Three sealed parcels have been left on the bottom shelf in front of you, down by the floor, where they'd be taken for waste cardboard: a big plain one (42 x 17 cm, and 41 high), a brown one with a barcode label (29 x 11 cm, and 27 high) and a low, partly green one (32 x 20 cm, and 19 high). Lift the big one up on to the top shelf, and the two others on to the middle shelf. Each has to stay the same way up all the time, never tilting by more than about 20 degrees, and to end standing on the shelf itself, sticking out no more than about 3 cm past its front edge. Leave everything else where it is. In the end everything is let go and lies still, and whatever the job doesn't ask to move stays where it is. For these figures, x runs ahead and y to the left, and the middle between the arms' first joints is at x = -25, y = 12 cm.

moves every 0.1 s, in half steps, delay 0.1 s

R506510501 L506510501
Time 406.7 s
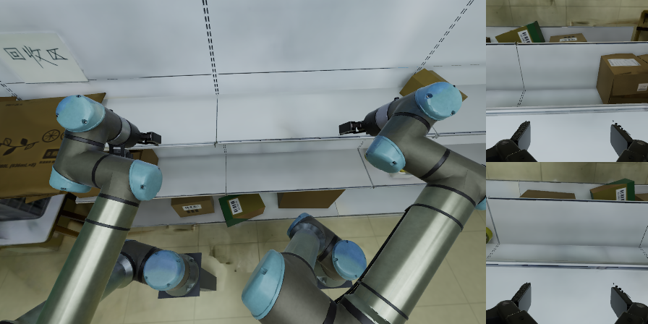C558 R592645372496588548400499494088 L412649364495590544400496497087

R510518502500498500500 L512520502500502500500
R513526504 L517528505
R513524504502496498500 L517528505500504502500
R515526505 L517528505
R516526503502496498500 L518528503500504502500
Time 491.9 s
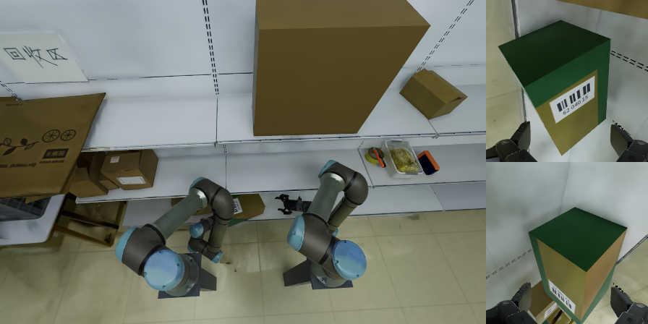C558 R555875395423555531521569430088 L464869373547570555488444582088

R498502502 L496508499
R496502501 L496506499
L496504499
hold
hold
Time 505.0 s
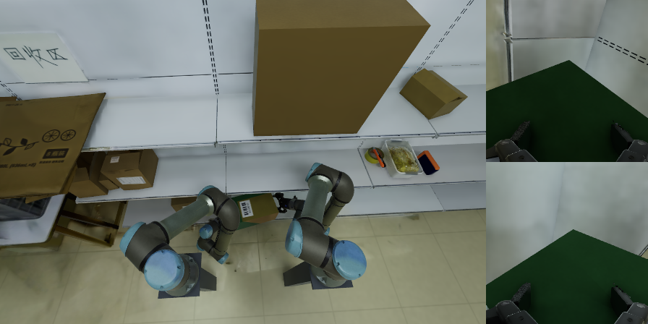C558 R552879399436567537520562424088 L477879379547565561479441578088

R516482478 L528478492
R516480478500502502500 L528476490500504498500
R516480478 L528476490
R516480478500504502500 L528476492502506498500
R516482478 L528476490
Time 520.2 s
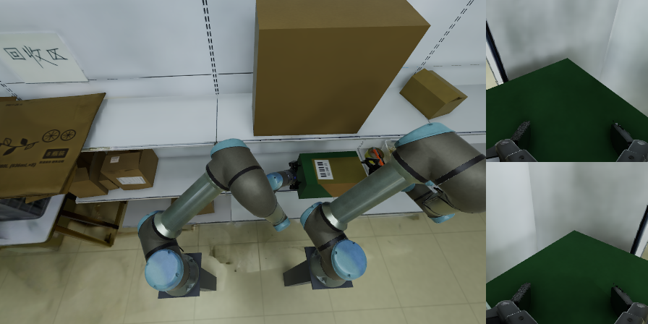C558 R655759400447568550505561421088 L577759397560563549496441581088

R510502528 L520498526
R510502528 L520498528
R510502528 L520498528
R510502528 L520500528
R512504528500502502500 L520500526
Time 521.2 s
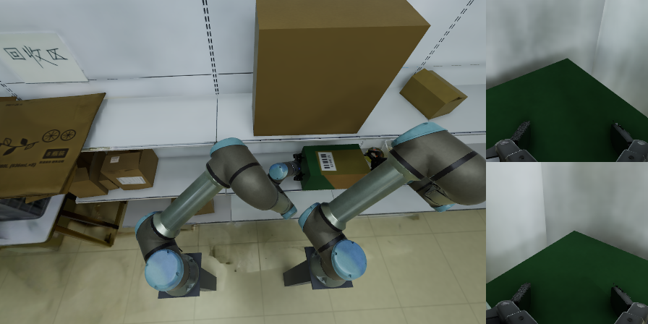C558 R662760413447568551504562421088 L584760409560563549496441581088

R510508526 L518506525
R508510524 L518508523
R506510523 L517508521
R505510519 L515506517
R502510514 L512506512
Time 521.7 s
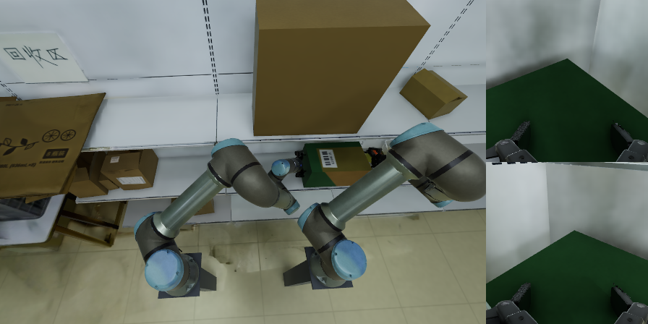C558 R665762418447568551504561421088 L587762414560563549496441581088

R502510512 L513506510
R500510512 L511508510
R500510512 L511506510
R498510510 L509508510
R500510510 L511506508
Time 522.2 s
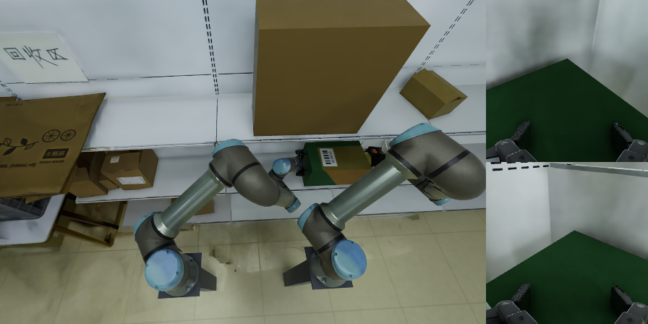C558 R666764421447568551504561421088 L589764417560563549496441581088

R499506508 L509504506
R497508506 L508504501
R495508503 L506504501
R495510503 L506506501
R495508503 L506504501
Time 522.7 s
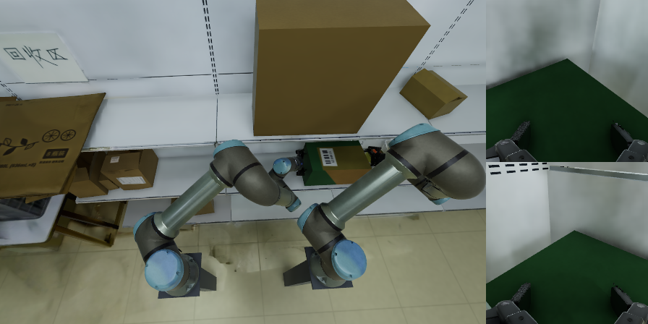C558 R667766422447568551504561421088 L589766418560563549496441581088

R495508503 L506504501
R495508503 L506504499
R496508501500500500500 L506502499
R496508501 L506502499
R496506501 L506502501
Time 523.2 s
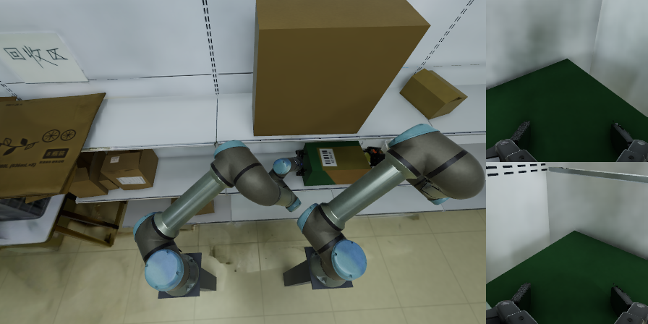C558 R667767422448568551504562421088 L590767419560563549496441581088

R496508501 L506504501
R496506501 L506502501
R496508501 L506502499
R494506501 L506502499
R493508503 L506504499
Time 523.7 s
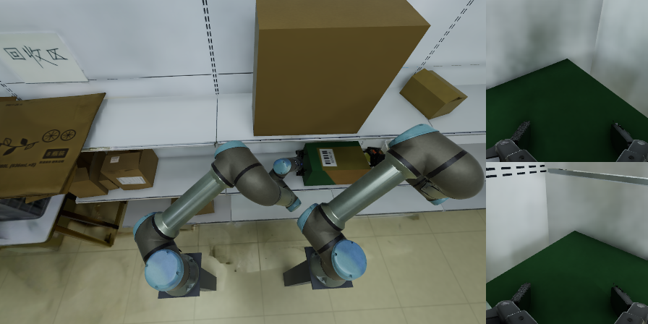C558 R667768423448568551504562421088 L590768419560563549496441581088

R495506503 L506502499
R494506501 L504502499
R494504499 L504500499
R494504499 L504500499
R494504499 L504500499
R492504499 L504500499
R492504499 L505500497
R492504499 L505500497
R492504499 L503500496
R492504499 L503500496
R492504499 L503500496
R492504499 L505500497
R492504499 L505500497
R492504499 L505500497
R492504499 L505500497
R492504499 L505500497
R502504498 L494500497
R510504500 L485500495
R516504501 L480500497
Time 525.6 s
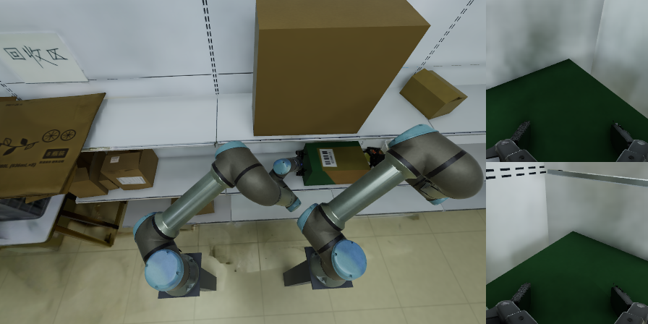C558 R668769423447568551504562421088 L589769419561563548496441581088

R520494491 L483490493
R519488483 L486482486
R520482477 L486478477
R520480479 L486476475
R520478477 L486478477
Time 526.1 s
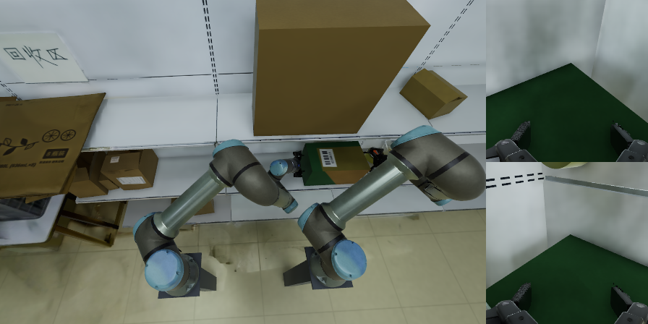C558 R672767420447568551504561421088 L585767416561563548496441581088

R520478477 L486476477
R514484486 L492484485
R507492493 L497490491
L502496498
hold
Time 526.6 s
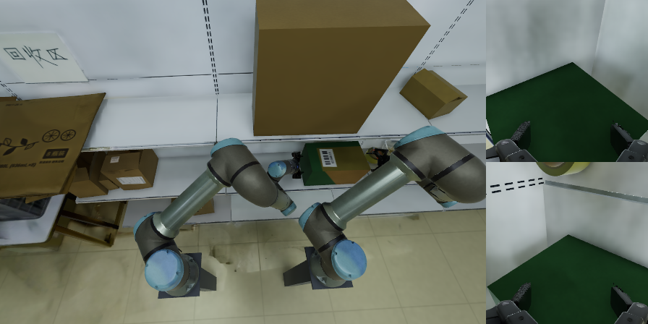C558 R674764417447568551504561421088 L583764413561563549496441581088

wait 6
R502506490 L491506494
R505512481500502500500 L484510489
R507518473 L476514484
R507518473500504500500 L476514484
R505520472 L476516484
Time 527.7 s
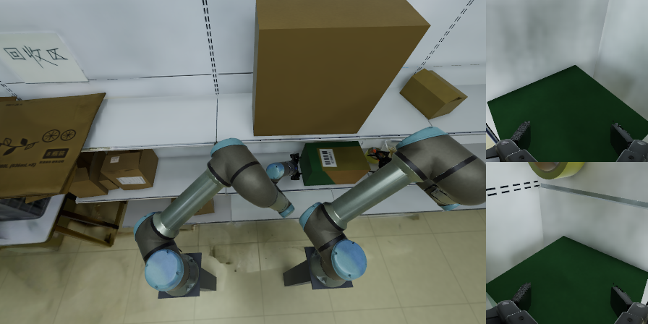C558 R676766413448568552503562421088 L579766410561563549496441581088

R503522470 L476516484
R503522472500502502500 L477516482
R503522472 L475518480500502502500
R503522472500504502500 L475520480
R501520472 L475520482
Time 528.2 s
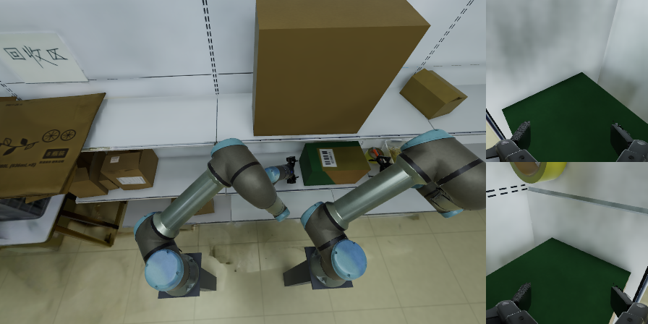C558 R677770407449568552501562421088 L575768406561563548497441581088

R499522471 L475518482
R498522473 L475520482
R498522473500502500500 L475520480502502500500
R498522475 L475520480
R498522475 L475520480
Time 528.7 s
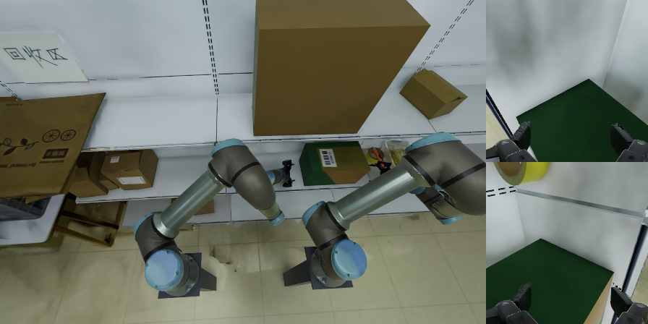C558 R677774401450568553500562421088 L570771402562562548497440580088

R498522475500502500500 L475520480
R496522475 L475520482
R494522475 L475520480
R494522477500502502500 L475520480
R494522477 L475520480500502502500
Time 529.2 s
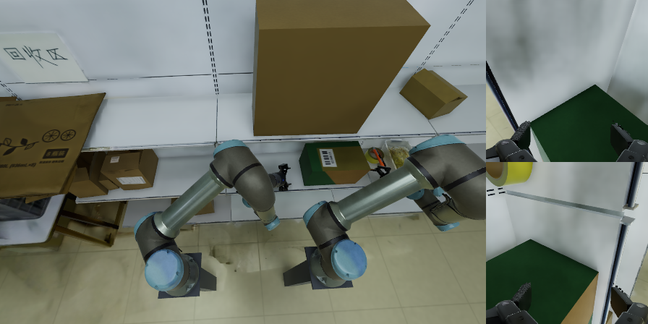C558 R677778396451568554499562421088 L564775398562562548497440580088

R492522476 L475518480
R492520476498502500500 L475518480
R491522478 L473520479
R491522478 L475520480
R491522478 L475520480502502502500
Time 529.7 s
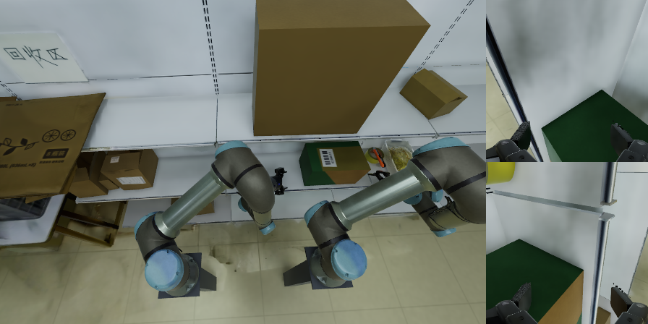C558 R676782391452569554498561421088 L559777394562562548498440580088

R489522478500502500500 L475518480
R487522480 L473518479
R487522482 L473518479
R487522482 L475518480
R487522480 L475520480
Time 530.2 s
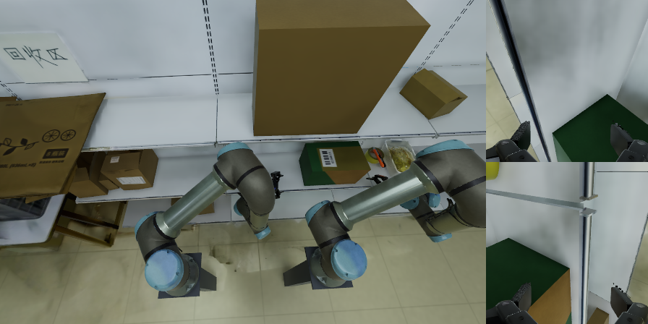C558 R674786387452569555498561421088 L554780389562562548499439579088

R487522480500502500500 L475518482
R485522481 L473520481500502500500
R485522483 L475518480
R483522483 L473520479
R485522483498502500500 L473518481502502502500
